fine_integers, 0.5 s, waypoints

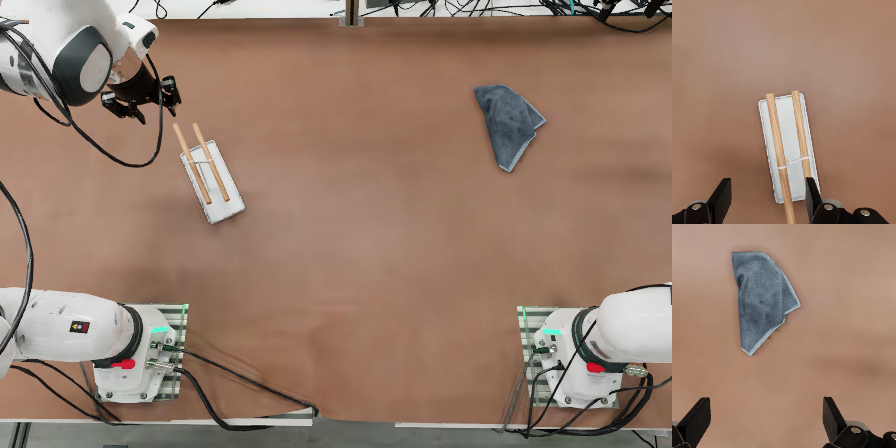R 568 -511 419, -11 0 -99, 11 -99 -1, 89. L 436 420 299, 8 4 -100, 29 -96 -2, 62. Camera -54 27 1029, 32 2 -95, 1 -100 -1
56806,-51073,41899,-31292,-1667,1764,8860,43640,41974,29924,-30716,-4609,-1296,6205

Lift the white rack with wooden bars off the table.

56806,-51073,41899,-31293,-1667,1764,8860,36897,38165,19260,-29632,-7054,-4149,3972
